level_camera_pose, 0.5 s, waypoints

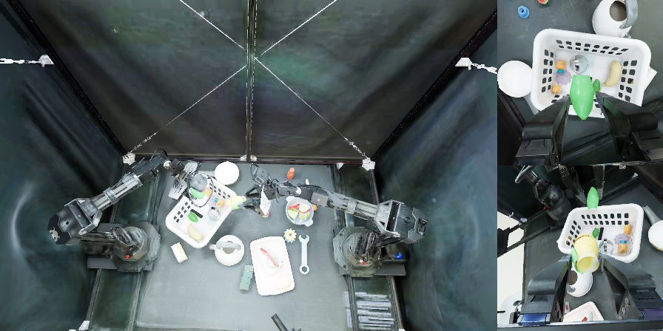R -11 968 348, -87 49 1, 23 38 90, 35. L -189 1022 400, 37 92 -15, -41 1 -91, 33. Camera 1248, 1 89 45, 100 -1 0
R497742337413549501523538590035 L453755350537592485459501409033

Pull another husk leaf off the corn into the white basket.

R497741338413549502540569561000 L448776353513599492451499413028
